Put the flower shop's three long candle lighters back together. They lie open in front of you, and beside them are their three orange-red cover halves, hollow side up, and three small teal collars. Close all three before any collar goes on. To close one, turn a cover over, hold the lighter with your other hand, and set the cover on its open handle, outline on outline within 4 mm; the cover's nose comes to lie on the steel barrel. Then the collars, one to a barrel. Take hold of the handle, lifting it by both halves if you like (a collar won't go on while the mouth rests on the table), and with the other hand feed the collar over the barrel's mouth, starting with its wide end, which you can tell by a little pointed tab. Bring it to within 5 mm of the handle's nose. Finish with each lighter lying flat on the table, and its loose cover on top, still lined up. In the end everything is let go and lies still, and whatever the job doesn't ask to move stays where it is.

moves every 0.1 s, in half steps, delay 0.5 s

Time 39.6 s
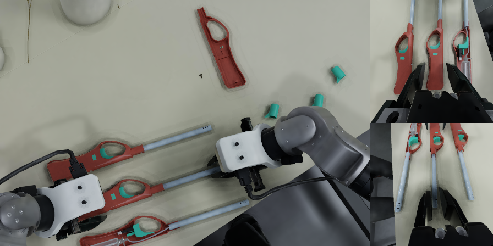C577 R511705274428565477469500595018e577669254 L469703262555581519532501405043e446654208

R502452501498504506500 L500452500502498494500
R512454503496512514525 L503446499504494483500
R520462506493518522525 L506448499506490473500
R526468512491524532514 L508450498511486462500
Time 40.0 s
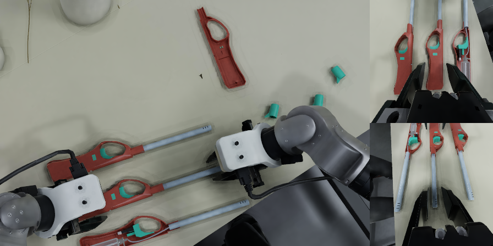C577 R511705274428565477469500595023e577669254 L469702262555582519532501405043e446653208

R526470519490528537500 L511452498512484455500
R531474525489532536500 L510450499513482454500
R533476526488534533500 L506448502515482455500
R531478525486534529500 L504448501515482455500
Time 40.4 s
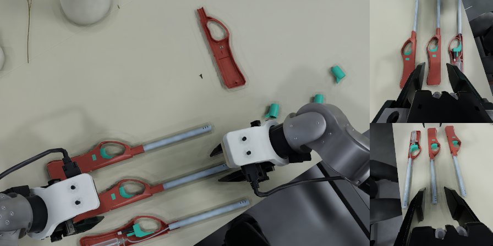C577 R513700274425563479474502597040e579667252 L469696261558579521534500406043e445651206

R532480528485534526500 L504448501515482455500
R531482530483536522500 L503448499515482455500
R530486531481538521500 L503448499515482455500
R526488534479540517500 L503448499516482453500
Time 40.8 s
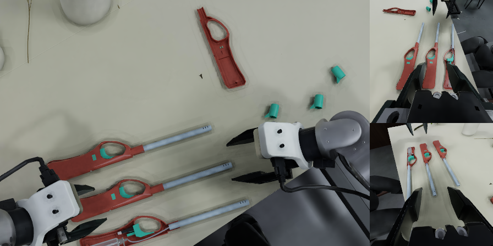C577 R518697277412546489491507599047e583669244 L471689260572562531542495410043e444652201

R525492535478542512500 L503446499516480453500
R521494538478542505500 L501446498515480455500
R514494538477540502500 L501444498517482456500
R508496539479540496500 L501446498517482456500
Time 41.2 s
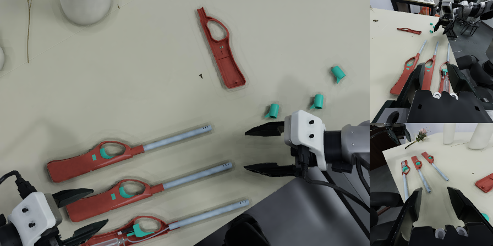C577 R523695281406533505511517598047e583671237 L472682259582539542550489414043e445655196

R505500539479540491500 L499446497515482455500
R498500539485540486500 L502448497515482455500
R494504542486538481500 L502448497515482455500
R491506539488538478500 L502450497515482455500
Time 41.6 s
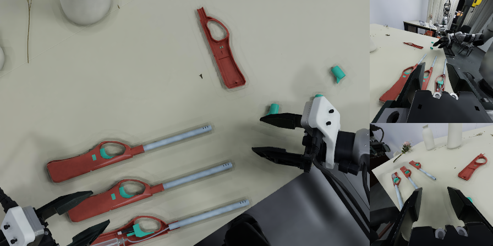C577 R527694287407530522531529591047e583671234 L473676258584516552554481418043e446657191

R489510538490536475500 L501448496515482455500
R485512533492534471500 L499450494515482455500
R483514534495534468500 L499450494513482454500e528532475
R480516530497530467500 L499454494512482455500e530534476
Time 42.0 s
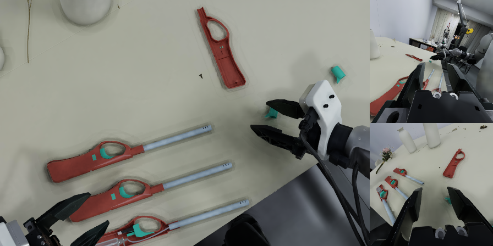C577 R528695295419540543557536574047e582673235 L474668258577488562557471423043e448660186

R482518524499526468500 L499456494512484463500
R487516516502518475500 L499466494509488472500
R490514512501514479500 L499472494509490475500
R491510513503512481500 L502480494505492477500
